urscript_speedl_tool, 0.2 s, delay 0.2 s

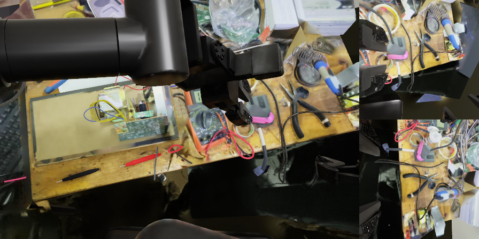R 328 662 129, -8 89 44, 99 0 17, 82. L 144 672 236, 52 85 -1, -1 0 -100, 25. Camera 814, 0 96 29, 100 0 0

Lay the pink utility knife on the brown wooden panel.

speedl(in_tool([0.000, 0.000, 0.000, 0.00, 0.00, 0.00]), a=5) # right
rq_move(0) # right
speedl(in_tool([0.012, -0.012, 0.145, -0.02, -0.07, 0.07]), a=5) # left
rq_move(168) # left
